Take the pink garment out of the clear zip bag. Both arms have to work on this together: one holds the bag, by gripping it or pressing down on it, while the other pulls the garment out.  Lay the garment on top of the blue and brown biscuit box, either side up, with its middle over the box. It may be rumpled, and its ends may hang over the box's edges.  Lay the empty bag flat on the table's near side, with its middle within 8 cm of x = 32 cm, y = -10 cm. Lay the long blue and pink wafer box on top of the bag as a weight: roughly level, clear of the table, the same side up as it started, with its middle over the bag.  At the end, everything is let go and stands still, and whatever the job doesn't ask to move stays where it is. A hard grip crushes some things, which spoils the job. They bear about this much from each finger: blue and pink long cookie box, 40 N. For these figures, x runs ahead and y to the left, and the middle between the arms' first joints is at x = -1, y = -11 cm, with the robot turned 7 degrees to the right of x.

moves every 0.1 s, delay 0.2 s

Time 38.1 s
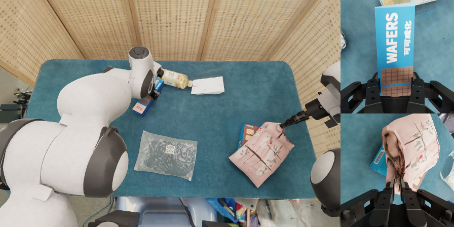C568 R625690308445581478425441469009e593580241 L476709353500600500586500449041e456579258

R514515503499497502491 L499501498
R513515502499497502491 L499501498
R513515502499497502491 L499501498
R511513501498497502491 L499501498
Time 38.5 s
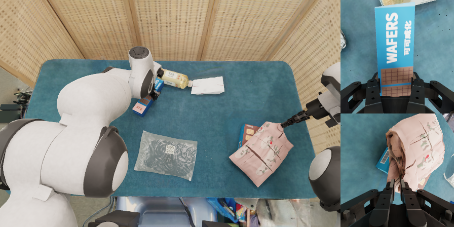C568 R627692309446581478425442469009e594583243 L476709353500600500586500449041e456579258

R508510500498497502491 L499501498
R506507499498498502491 L499501498
R505504498499498502491 L499501498
R505503498499498502491 L499501498
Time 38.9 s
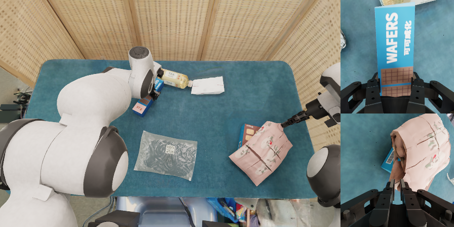C568 R629695310446581478425442469009e595586244 L476709353500600499586500449041e456579258

R505503498499498502491 L499501498
R504503498499498502491 L499501498
R504503498 L499501498
R503503498 L499501498
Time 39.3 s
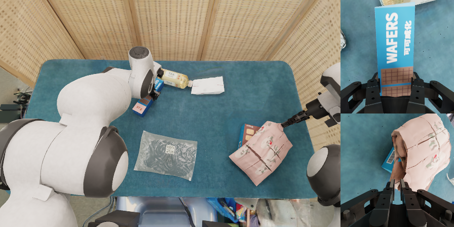C568 R630695310445581478426441468009e596587244 L476709353500600499586500449041e456579258

R502501498 L499501498
R500500498 L499501498
R499499498 L499501498
R499498498 L499501498
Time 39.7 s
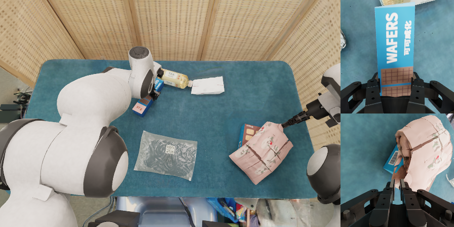C568 R631696310445580477427440468009e598589245 L476709353500600499586500449041e456579258

R499498499 L499501498
R499498499 L499501498
R499498499 L499501498
R499498499 L499501498
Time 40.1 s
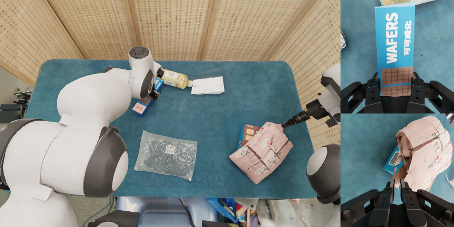C568 R631696310445580476427440468009e598589245 L476709353500600499586500449041e456579258

R499498499 L499501498
R499498499 L499501498
R500499503 L499486498
R502500507 L499471499
R502501510 L500461499
R504502514 L501447501
R505505517 L503435503503500500490
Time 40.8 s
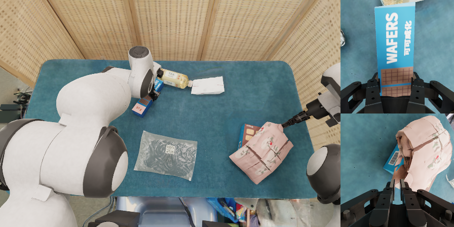C568 R631696310445580476427440467009e598589245 L475709352500600497586499449041e456579258

R505508517 L504437504504500500490
R505509514499501500516 L508442491504500500490
R504508510499502500516 L512450479504500500490
R504507508499502500515 L511463478504500501490
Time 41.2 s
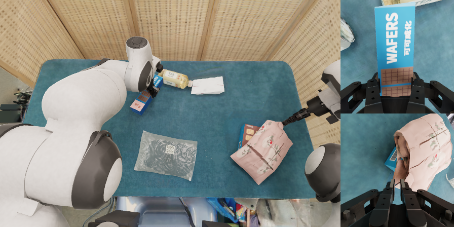C568 R631695313446580476427440466010e598591246 L475697351500600496586498450041e455574254

R503505506499503500522 L514472467504499501490
R502505506499503500515 L515479461504499501490
R501505505499503500514 L516482456504498501490
R507502507499502501506 L518482454505498501490
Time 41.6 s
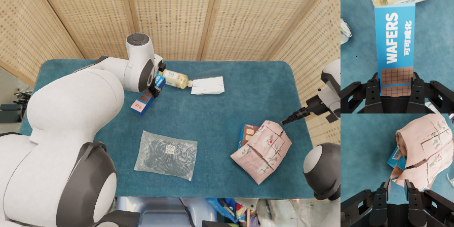C568 R632696314446580476427441466030e599593247 L478691345500600495585497448041e455568248

R513498508 L519481454507498500490
R519495510 L519481455508498500490
R522492511 L518481454508498500490
R522491512 L517481454508498500490
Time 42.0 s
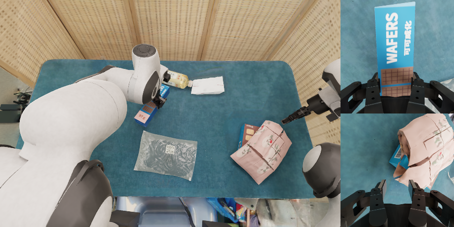C568 R634696315445580475427440468040e601596247 L484691332500600493586496448041e455563242

R521490512 L517482455508498500490
R515483511501500496510 L517482455508499500490
R511475509503499493510 L518482455508499500490
R506469507503499491507 L518482456508499500490
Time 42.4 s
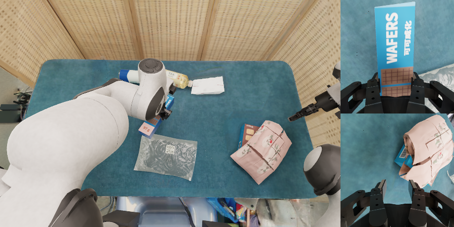C568 R640693317444580476427439468042e605601247 L489691318500600493586496449041e455558234

R503460504504499489510 L518483456508498500490
R501454502505500487510 L518483455508498499490
R499453499505500486510 L518484456508498499490
R497454495505500487512 L517484458508499499490
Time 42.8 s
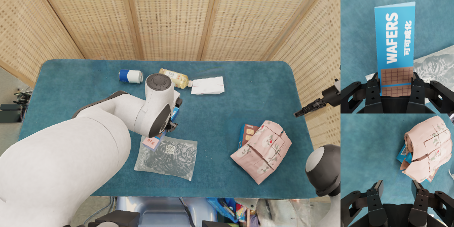C568 R643685321449583478424445466054e604598246 L494690304499600492586497448041e455554226

R495459492504500488510 L516484463508499499490
R495466490504500490507 L514484469508499498490
R496473489504501491500 L511485475508498498490
R496480489503501493500 L509485481508498498490
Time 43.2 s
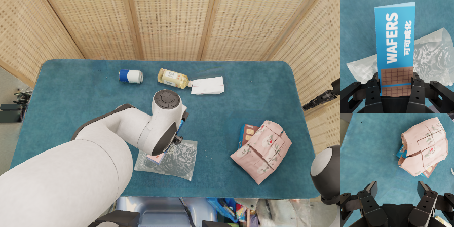C568 R644672322459589482418455463070e599588244 L499690291498600492585498448041e454552219

R496488490502501494500 L507486489508498498490
R496494491502501496500 L507490494508498498490
R497498492501500497500 L506493496508498498490
R498500492501500497500 L506495497508498498490
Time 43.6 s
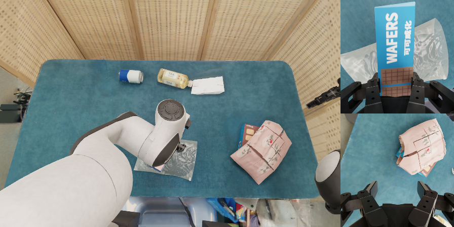C568 R644666322463592484416460463070e596582241 L501689285498600493586498448041e453550215

R498500493501500497500 L507496497508499498490
R498500494501500497500 L507497498507499498490
R497499493 L508497498507499498490
R496502491 L508497500507499498490
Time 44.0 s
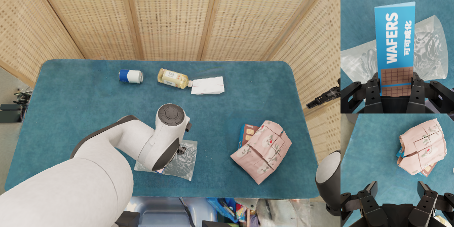C568 R644665322465592484416461463070e595580240 L501691283498600493586498449041e453550215

R496506491 L508496502507499498490
R498509492 L507495503507499498490
R499508495 L507494505507499498490
R500505498 L507493505507499498490
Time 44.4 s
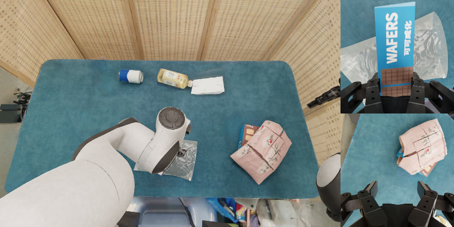C568 R643664321466593485415463463070e593577239 L501692281498600493586499448041e453550215

R501501501 L507493505507499498490
R501499503 L507493505507498498490
R502499503 L506493504506499498490
R502499503 L503494502504499498490
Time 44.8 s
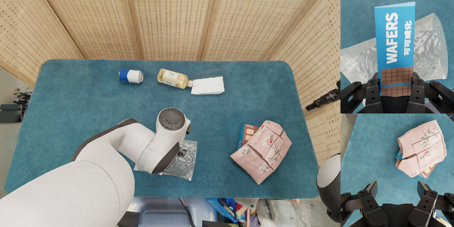C568 R643666319466593484415462464070e592577239 L502692282498600495586499449041e453550215

R501499503 L500494501
R501499503 L498495500
R501499502 L498496500
L498498500
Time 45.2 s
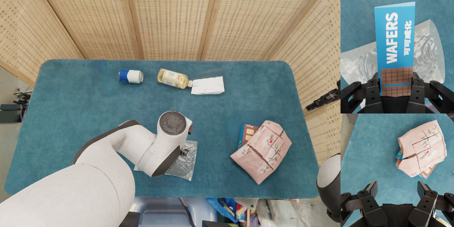C568 R643666319466593484415462463070e592577239 L504691282500600499586500449041e453550214

hold
hold
hold
hold
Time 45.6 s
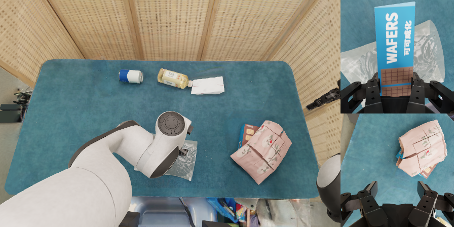C568 R643665320466593485415463462070e592577239 L503690282500600500586500450041e452549212

hold
hold
hold
hold
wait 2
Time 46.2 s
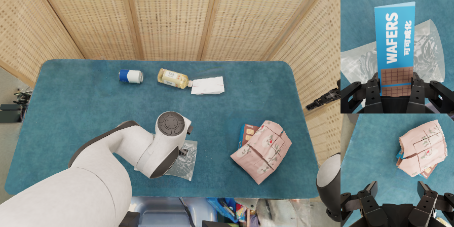C568 R643666320466593485415463463070e593577239 L503690282500600500586500450041e452549212

hold
hold
hold
hold
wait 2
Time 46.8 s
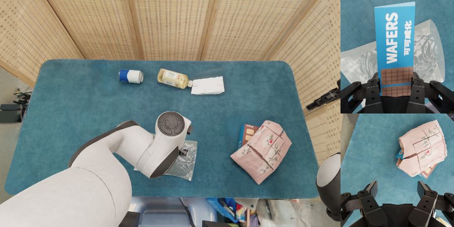C568 R643665320466593484415462463070e593578239 L503690282500600500586500450041e452549213

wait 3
L505506503
L508513504
L508516504
L507518503
L505514503
L503508503
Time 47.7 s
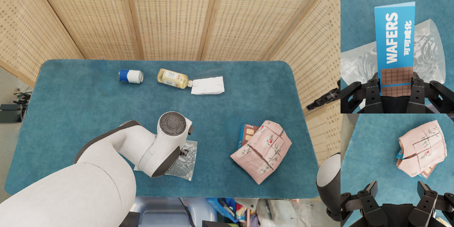C568 R643665320466593484415462463070e593578239 L504693282500600499586500449041e454550215

L503503503
L503500503
L502500503
L502501502
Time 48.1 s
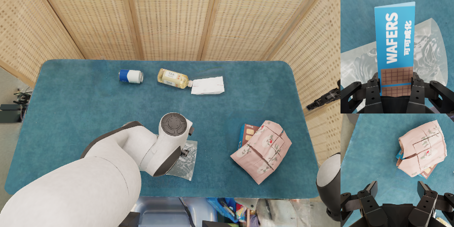C568 R643665320466593484415462463070e593578239 L504695282500600498586499449041e455551218

L501501502
hold
hold
L500500500500499501514
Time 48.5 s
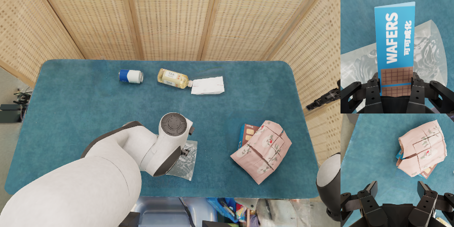C568 R643665320466593484415462463070e593578239 L505695283500600499586499449041e456551218

L500500500500500501508
L500500500500500501508
hold
hold
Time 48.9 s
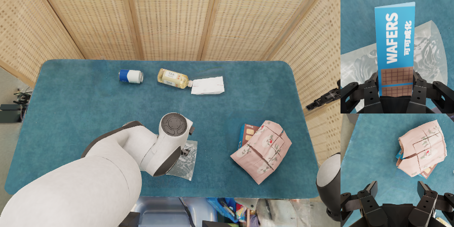C568 R643665320466593484415462463070e593578239 L505695283500600499586500449049e456551218

hold
hold
hold
hold
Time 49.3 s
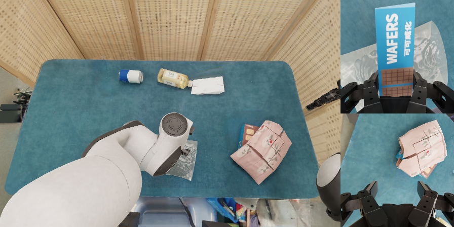C568 R643665320466593484415462463070e593578239 L505696283500600500586500449049e456551218

hold
hold
L499500499500500500514
L499500499500500500514
L499500499500500500511
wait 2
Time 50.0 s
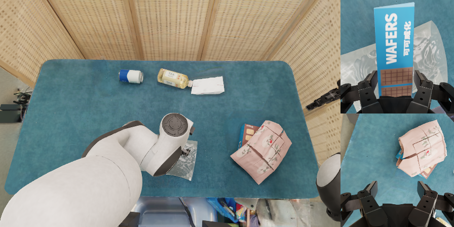C568 R643665320466593484415462463070e593578239 L505696283500600500586500449063e456551218

hold
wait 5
L499500499500500500513
L499500499500500500513
L499500499500500500509
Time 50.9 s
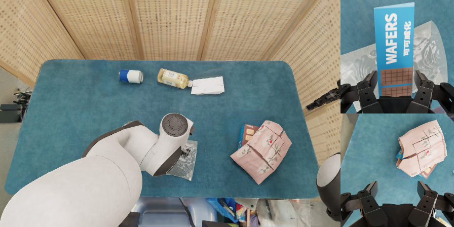C568 R643665320466593484415462463070e593578239 L505696283500600500586500449065e456551218

hold
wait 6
L500485500500500500506
L500471500500500500506
L494457502500500500507
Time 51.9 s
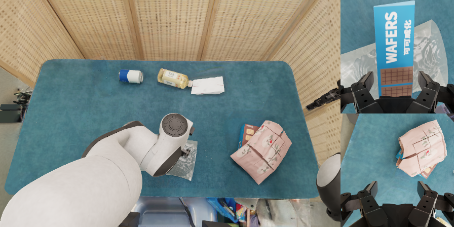C568 R643665320466593484415462463070e593578239 L505696283500600499586500449077e455551217

L488447505
L474442510
L463441513
L454442515
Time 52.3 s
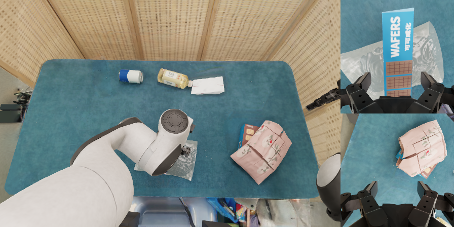C568 R643665320466593484415462463070e593578239 L503687283499600500587501450085e451549211

L450444515
L465460509
L481475504
L495488499499502498500
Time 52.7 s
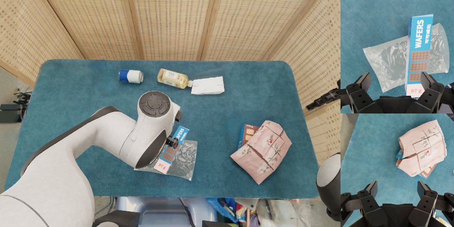C568 R643665320466593484415462463070e593578239 L490671289498600500587502451085e443547201

L501497497498503499500
L502499497498503499500
L502499497498503499500
L503499498
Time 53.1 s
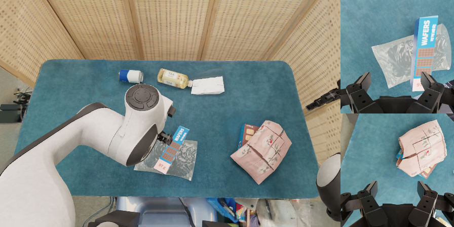C568 R643665320466593484415462463070e593578239 L487667290499600501587501451085e441547197

L503499499
L503499500
L502498501
L501498501
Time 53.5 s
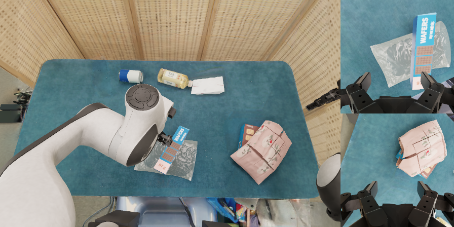C568 R643665320466593484415462463070e593578239 L487667289499600500586501449085e441547197

L500498502
L500499502
hold
hold
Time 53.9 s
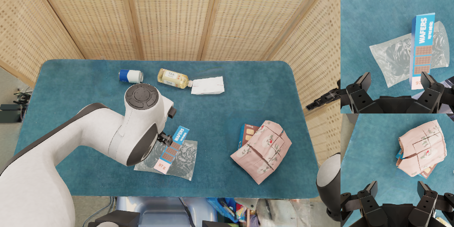C568 R643665320466593484415462463070e593578239 L487667289500600499586500449085e440547197

hold
hold
hold
hold
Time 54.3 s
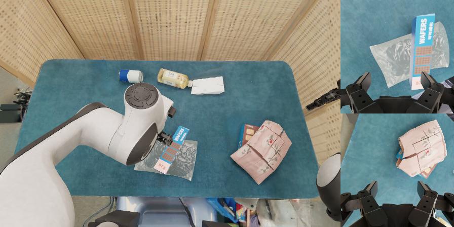C568 R643665320466593484415462463070e593578239 L487667289500600499586500449085e440547197

hold
hold
hold
hold
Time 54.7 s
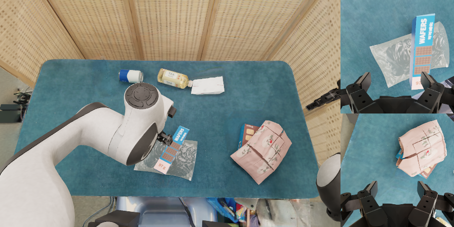C568 R643665320466593484415462463070e593578239 L487667289500600499586500449085e440547197

hold
hold
hold
hold
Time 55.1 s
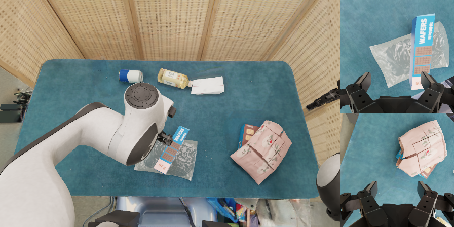C568 R643665320466593484415462463070e593578239 L487667289500600499586500449085e440547197

done
